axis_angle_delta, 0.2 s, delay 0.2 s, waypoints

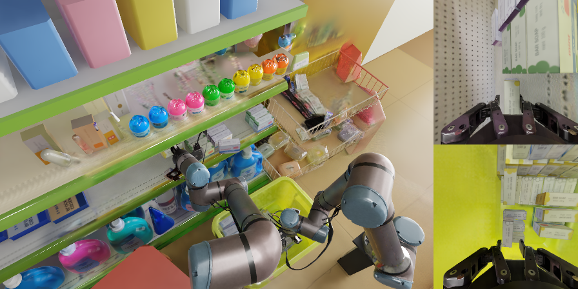R 270 -85 198, -7 -24 -97, 100 2 -7, 45. L 793 258 594, 86 -2 -52, -52 2 -86, 47. Camera 111 465 1584, 49 -32 -81, -54 -84 0

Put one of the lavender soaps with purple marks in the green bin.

right position: 4.1 0.9 17.0; rotation: 0.00 -0.19 0.98 23.2; gripper: 4.6
left position: -1.1 0.1 0.5; rotation: -0.37 0.18 0.91 0.4; gripper: 0.0
